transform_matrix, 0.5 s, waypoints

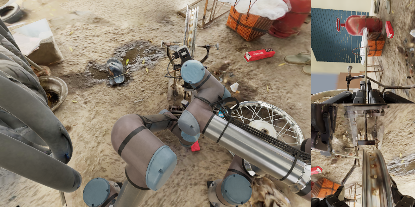R 520 -124 423, 71 -15 -68, 17 98 -4, 87. L 479 -220 338, 92 -38 -5, -6 -2 -100, 5. Camera -106 49 1092, 53 -1 -85, -1 -100 0
right matrix: -0.679 0.167 0.714 0.520 0.082 0.985 -0.152 -0.124 -0.729 -0.045 -0.683 0.423; gripper: 0.087
left matrix: -0.382 -0.058 0.922 0.479 -0.923 -0.022 -0.384 -0.220 0.042 -0.998 -0.045 0.338; gripper: 0.005

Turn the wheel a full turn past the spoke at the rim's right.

right matrix: -0.599 0.170 0.783 0.584 0.063 0.984 -0.165 -0.133 -0.798 -0.050 -0.600 0.536
left matrix: -0.381 -0.057 0.923 0.479 -0.923 -0.023 -0.383 -0.220 0.043 -0.998 -0.044 0.339; gripper: 0.000
